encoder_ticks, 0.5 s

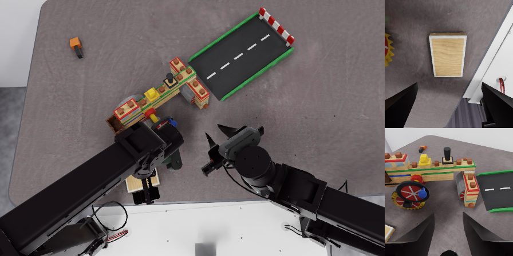R joints 59 67 40 -3 22 14, 244 -32 177, 73 49 -48, 54 -84 -3, 37. L joints -47 88 65 -80 -8 29, 160 172 98, -7 26 -96, -98 -22 1, 85. Camera 76 32 765, 30 -1 -95, -5 -100 0
2717,2807,2500,2015,2298,2207,37,1512,3050,2791,1133,1952,2382,85

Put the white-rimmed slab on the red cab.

2700,2763,2485,1982,2271,2188,36,1514,3055,2729,1211,1949,2382,86
